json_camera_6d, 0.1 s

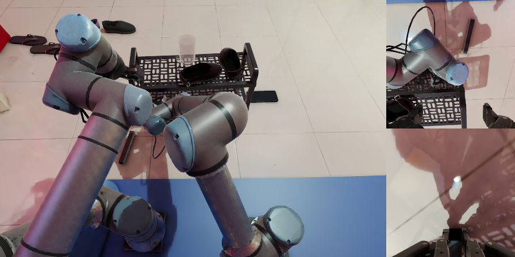R -84 -28 1184, 52 24 82, -71 -42 57, 22. L -223 -159 773, 3 10 99, -100 -3 3, 87. Camera 985, 0 -56 -83
{"right": {"position": [-0.084, -0.028, 1.184], "rotation": [-0.481, 0.875, 0.052, -0.708, -0.423, 0.566], "gripper": 0.022}, "left": {"position": [-0.223, -0.159, 0.773], "rotation": [-0.028, 0.995, -0.096, -0.999, -0.026, 0.028], "gripper": 0.087}}

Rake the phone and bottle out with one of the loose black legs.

{"right": {"position": [-0.068, -0.016, 1.173], "rotation": [-0.587, 0.808, 0.056, -0.620, -0.493, 0.611], "gripper": 0.000}, "left": {"position": [-0.223, -0.159, 0.773], "rotation": [-0.028, 0.995, -0.096, -0.999, -0.026, 0.028], "gripper": 0.088}}
